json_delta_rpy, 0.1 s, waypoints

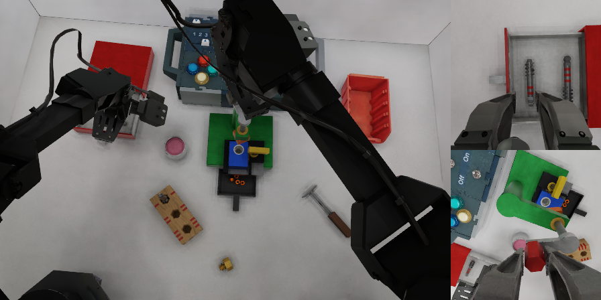R 410 13 270, 0 0 -100, -90 -43 0, 20. L 425 302 57, 4 34 -94, 100 -7 2, 25. Camera 154 16 774, 29 1 -96, 9 -100 1

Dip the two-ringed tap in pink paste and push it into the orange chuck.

{"right": {"position": {"x": -0.2, "y": 0.2, "z": -0.4}, "rotation": {"roll": -0.1, "pitch": 0.0, "yaw": -0.4}, "grip": 0.00}, "left": {"position": {"x": 9.3, "y": 5.2, "z": 2.9}, "rotation": {"roll": 0.0, "pitch": 0.0, "yaw": 1.2}, "grip": 0.38}}
